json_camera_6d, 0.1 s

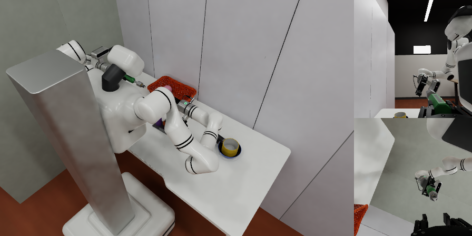R -83 -123 1112, -73 -45 52, -33 -43 -84, 35. L -261 -213 1188, 78 37 -50, -62 57 -54, 28. Camera 1027, 0 -70 -72
{"right": {"position": [-0.083, -0.123, 1.112], "rotation": [-0.600, 0.782, -0.168, -0.328, -0.432, -0.840], "gripper": 0.035}, "left": {"position": [-0.261, -0.213, 1.188], "rotation": [-0.090, -0.733, -0.675, -0.616, 0.573, -0.541], "gripper": 0.028}}

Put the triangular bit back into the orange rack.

{"right": {"position": [-0.101, -0.129, 1.113], "rotation": [-0.565, 0.811, -0.153, -0.312, -0.382, -0.870], "gripper": 0.034}, "left": {"position": [-0.261, -0.213, 1.188], "rotation": [-0.091, -0.733, -0.674, -0.615, 0.573, -0.541], "gripper": 0.001}}
